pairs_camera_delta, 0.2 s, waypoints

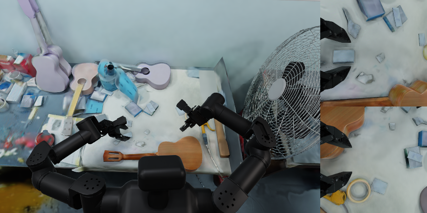R 160 113 1235, -21 32 92, 66 -65 37, 65. L -213 176 1291, 49 28 82, 28 84 -46, 66. Camera 1249, 1 -49 -87

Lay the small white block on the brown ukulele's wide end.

R: rotation rx=+0.1 ry=+0.0 rz=-0.1 grip=+1 | L: position x=-1 y=+5 z=+4 rotation rx=-0.2 ry=-0.1 rz=-0.8 grip=+1
